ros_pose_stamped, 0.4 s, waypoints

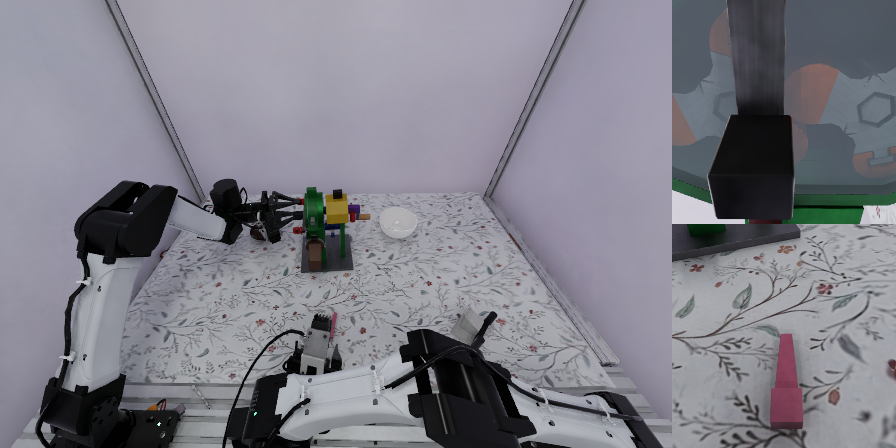R 151 42 38, 87 -18 -46, -21 -98 -1, 47. L 489 135 153, 17 -99 -1, -3 1 -100, 45. Camera -74 2 598, 74 3 -67, 2 -100 -2
right_pose: {position: {x: 0.1508, y: 0.0423, z: 0.0380}, orientation: {x: 0.850, y: -0.092, z: 0.516, w: 0.051}}
right_gripper: {position: 0.0469}
left_pose: {position: {x: 0.4889, y: 0.1349, z: 0.1525}, orientation: {x: -0.071, y: 0.707, z: -0.701, w: 0.049}}
left_gripper: {position: 0.0448}

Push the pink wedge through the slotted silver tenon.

right_pose: {position: {x: 0.1508, y: 0.0423, z: 0.0383}, orientation: {x: 0.850, y: -0.092, z: 0.516, w: 0.051}}
right_gripper: {position: 0.0480}
left_pose: {position: {x: 0.5062, y: 0.1375, z: 0.1615}, orientation: {x: -0.092, y: 0.699, z: -0.703, w: 0.089}}
left_gripper: {position: 0.0454}
